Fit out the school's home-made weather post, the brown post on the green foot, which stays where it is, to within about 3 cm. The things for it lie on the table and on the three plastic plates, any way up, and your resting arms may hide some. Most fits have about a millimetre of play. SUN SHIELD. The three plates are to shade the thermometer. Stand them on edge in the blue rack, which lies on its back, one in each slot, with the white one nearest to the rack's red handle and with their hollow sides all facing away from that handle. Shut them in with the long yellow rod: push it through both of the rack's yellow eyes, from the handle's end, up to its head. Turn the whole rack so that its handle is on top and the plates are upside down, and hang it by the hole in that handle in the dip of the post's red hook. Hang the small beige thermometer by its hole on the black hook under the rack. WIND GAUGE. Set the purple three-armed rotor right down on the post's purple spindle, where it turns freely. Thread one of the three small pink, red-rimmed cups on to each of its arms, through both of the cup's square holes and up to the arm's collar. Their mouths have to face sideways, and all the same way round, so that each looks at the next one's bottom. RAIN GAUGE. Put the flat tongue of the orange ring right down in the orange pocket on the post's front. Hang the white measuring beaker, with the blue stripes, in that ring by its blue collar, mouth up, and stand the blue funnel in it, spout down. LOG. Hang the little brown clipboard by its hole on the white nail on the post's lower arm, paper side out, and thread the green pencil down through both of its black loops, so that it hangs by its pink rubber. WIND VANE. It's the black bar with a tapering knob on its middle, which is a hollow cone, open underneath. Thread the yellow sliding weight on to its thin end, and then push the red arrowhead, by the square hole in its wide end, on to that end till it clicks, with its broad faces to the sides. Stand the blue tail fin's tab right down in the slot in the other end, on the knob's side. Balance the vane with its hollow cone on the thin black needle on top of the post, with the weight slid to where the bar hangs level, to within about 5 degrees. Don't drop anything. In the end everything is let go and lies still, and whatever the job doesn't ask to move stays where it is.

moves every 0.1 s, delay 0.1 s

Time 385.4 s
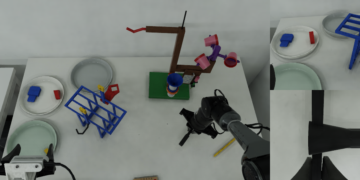C560 R552716328490599504574510433008 L425676305498535594600507500088

R499500520507522497492
R499500520507522496492
R499500518507520496492
R499500517507517497492
R500504512506511498492
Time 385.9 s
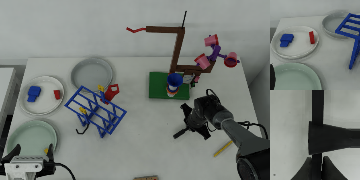C560 R552718331497600508550508414009 L425676305498535594600507500088

R501507509505506498492
R501508506504502498492
R501506505503500499492
R501506505503499499492
R501506507504498499492
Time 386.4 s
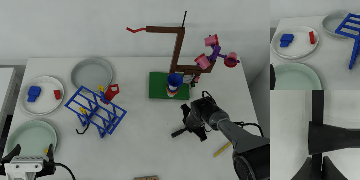C560 R551721332499600509542509410009 L425676305498535594600507500088

R501507506504498499492
R500507506504498499492
R500506506504498499492
R501503507503498499492
R501501507503498499492
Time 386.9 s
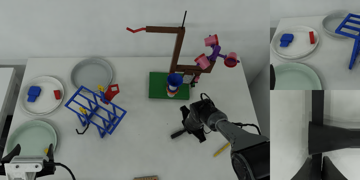C560 R551724332499600509542509410009 L425676305498535594600507500088

R501499507504498499492
R501497507504498499492
R501497507504498499492
R501497507504498499492
R501497506503499499492
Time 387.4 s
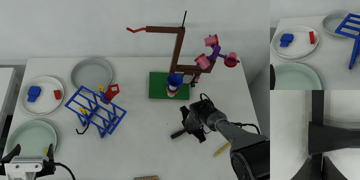C560 R551725332500600510542509410009 L425676305498535594600507500088

R500498504
R500498503
R499498502
R499498502
R499498502
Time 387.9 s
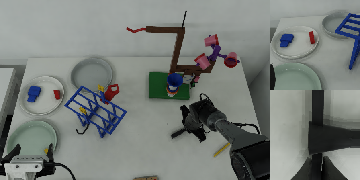C560 R552725333501599511543510410009 L425676305498535594600507500088

hold
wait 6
R501501502500501502492
R502501505500501504492
R502503503499501504492
R501506502498501504492
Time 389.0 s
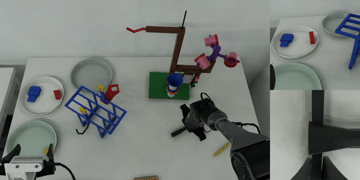C560 R552724334499599512543511410009 L425676305498535594600507500088

R499507498497500502492
R499508496
R500506496
R500505497
R500505497
R500505497
R500505497
R500505497
R500505497
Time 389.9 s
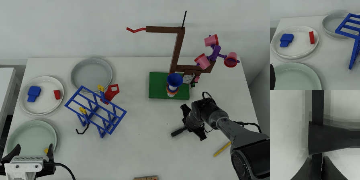C560 R552725334497599511543511410009 L425676305498535594600507500088

R501504498
R501502498
R500500500
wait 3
R500500500500500500518
R500500500500500500518
R500500500500500500514
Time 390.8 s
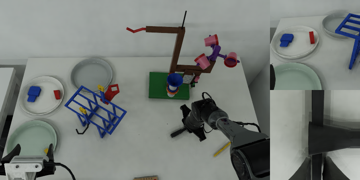C560 R552726334497599510543510410018 L425676305498535594600507500088

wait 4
R500486501501500500500
R501472502502500500500
R501465501
R501464498
R502474495
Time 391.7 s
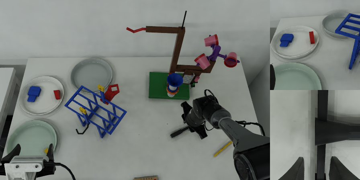C560 R551719334496599512543512410025 L425676305498535594600507500088

R503481494499500499500
R502489496
R501493498
R501495500
R501495500
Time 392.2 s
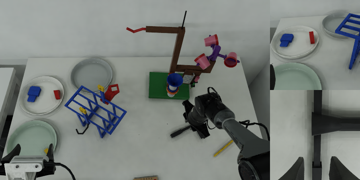C560 R552715333496599510543511410025 L425676305498535594600507500088

R501495500
R501495500
R501496500
R501498500
hold
hold
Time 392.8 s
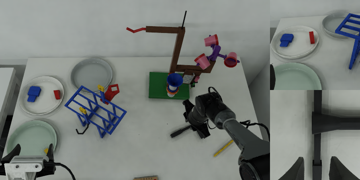C560 R552713333496599511543511410025 L425676305498535594600507500088

hold
R503496494503495501500 L512501502496506498500
R505492488506490502500 L525503505492512497500
R510487483509485501509 L536504507489517496500
R511484482512482500509 L541504508488519496500
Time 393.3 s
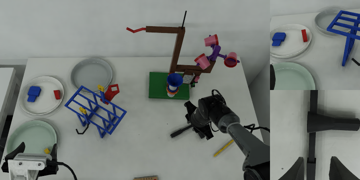C560 R553711330496599514548514414027 L430677306506540591599506491088

R511482483514481499518 L544504507488519496500
R511482485515482499514 L545504506488519497500
R507490491511487499507 L532503503491513498500
R506491493511489499513 L532501504493513499490
R506491493512489498513 L536500505493514500490
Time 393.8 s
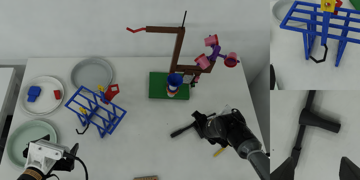C560 R558703322493596528567525430048 L446678309528553580594499467086

R505492495512490499507 L533499505494512499495
R505491496512489498512 L535499505494512500493
R506490496513489497512 L539500505494513501493
R505491497513490497507 L538500505495513501500
R505491497513491496512 L538500505496513502492
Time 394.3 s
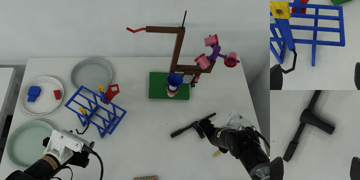C560 R562698317492591541578532445069 L461680311540562567587497450073

R505491498514491496511 L540501505497514503492
R506490499514491496506 L541499504497514503500
R507490500514490494509 L541499505499514504492
R507489501515491493509 L542500506500514505492
R506490501515491493505 L540500506501514505500
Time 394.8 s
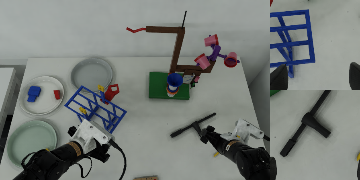C560 R565693312492584554586533461085 L478683314547570554576500434060

R506490502515492493500 L539499506502514506492
R506489503515492492500 L539499506503514506492
R506488503515493492500 L541499506503513505500
R504491507512495495500 L527496503503509503500
R503491507512495494500 L526497502501507502493
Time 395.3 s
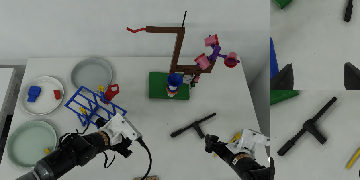C560 R568689308494575566592529476087 L495687318549575544562506422050

R503489506513495494500 L529499502498506501493
R504487504515494493500 L535501503497506501500
R502490507512495495500 L522497499497504500500
R502489508512496494500 L522497499495501497500
R502488507513496494500 L526498500493498496500
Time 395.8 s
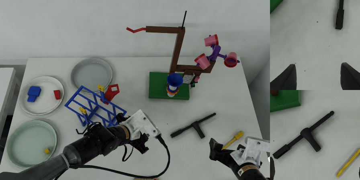C560 R570686305496566575596523485087 L508693321549578538556506417044

R503485506515496493500 L534499502491497494500
R501488508512496494500 L523494499493497495500
R501487508512496494500 L523493499493496494500
R501485507513496492500 L526493501492495492500
R502483505515495491500 L533495503490494491500
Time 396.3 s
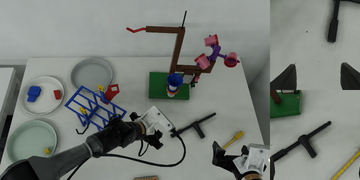C560 R572683303498557582598516491087 L520700324549581533559497419044

R501486508512496493500 L523489500492495492500
R500487508512496493500 L524486501493494491500
R500486507512496493500 L528484502493494489500
R500484506514496491500 L535485505492492487500
R499486508511497493500 L526480502495494489500
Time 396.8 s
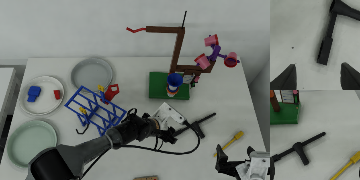C560 R574681301501547588600506495087 L532709328551581527565484426044

R498484508510497494500 L528478503496495489500
R499483508510498495500 L532477505498496488500
R499482507511499495500 L536478506498496487500
R498485508509499497500 L538478507503500489500
R496487510507498499500 L537476507507504491500
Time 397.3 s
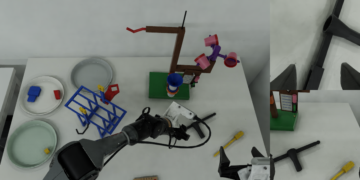C560 R576678299503539592600498497087 L545718332555579526568475431044

R495488511505498500500 L529468505508504492500
R496489511505499500500 L526464504512507494500
R496489511505499501500 L525460505515509495500
R497488511505499501500 L522457504515509495500
R497489511505499501500 L518457503516511497500
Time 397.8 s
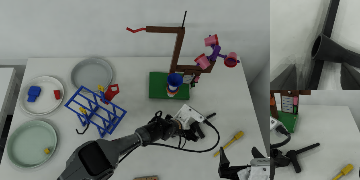C560 R575678299503538593600497498087 L556725334558576529563480425044

R498491508504500501500 L516457502516511498500
R499492506504500501500 L513458502515510498500
R499494503 L511458502515509498500
R500496501 L510458503514509499500
L509458503515509499500
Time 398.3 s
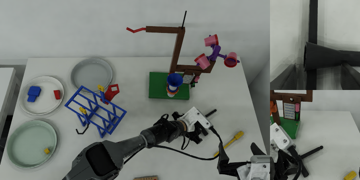C560 R575676302502535594600498499087 L561725336561572533553495415044

L507457501511507498500
L505455502511506498500
L504453504512506498500
L503452503510505497500
L502453502508504497500
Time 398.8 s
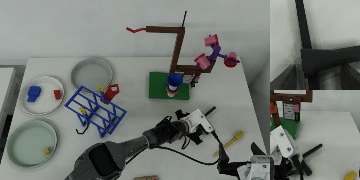C560 R575675302502534594600498498087 L563726338561570536545507411044

L501454501505502496500
L501455501504501495500
L501455501504501495500
L501455500504501495500
L501456500503500495500
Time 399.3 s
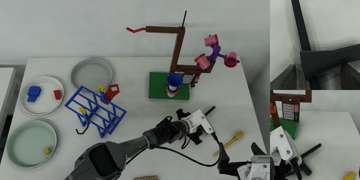C560 R575675302502534594600498498087 L563725338561570537542510410044

L502458501503500495500
L503463502503500495500
L502474502502500496500
L501487501
L500495500
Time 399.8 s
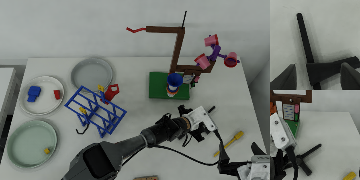C560 R575675302502534594600498498087 L564715338564566538542511410044

hold
hold
hold
L493499503494495499500
L485497506489489498500
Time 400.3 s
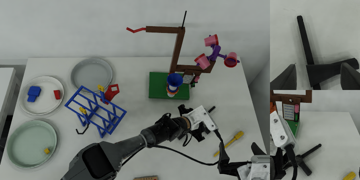C560 R575675302502534594600498498087 L564715338565566538542511410044

L483498505485485496500
L483499505485484494500
L485501499486484495500
L487502494486485496500
L488500491489485496500
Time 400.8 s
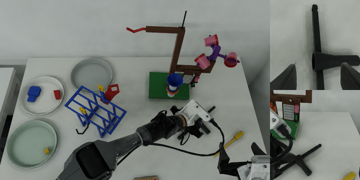C560 R575675302502534594600498498087 L558713338561570537559491420044

L487498489493486497500
L486499489496488496500
L488500490499490495500
L487501497500493493500
L486503501501495491500
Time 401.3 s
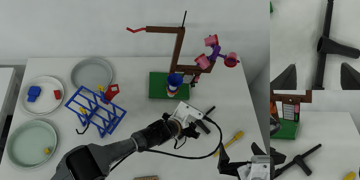C560 R575675302502534594600498498087 L551712335557570543573480435044

L493505496504501495500
L500506490505506499500
L503506491505507501500
L503510494507507506500
L503513495507506509500
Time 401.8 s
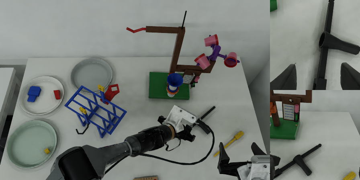C560 R575675302502534594600498498087 L548712333561566545572478434044

L502516495508505511500
L501516497505503509500
L501515498506503509500
L500514498507504510500
L499513498508504511500
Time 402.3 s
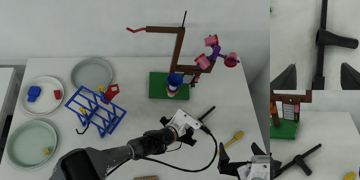C560 R575675302502534594600498498087 L550713331559566546569489428044

L499513499508503511500
L499513500508503510500
L498512501509502510500
L499511500509503510500
L500510500509504510500
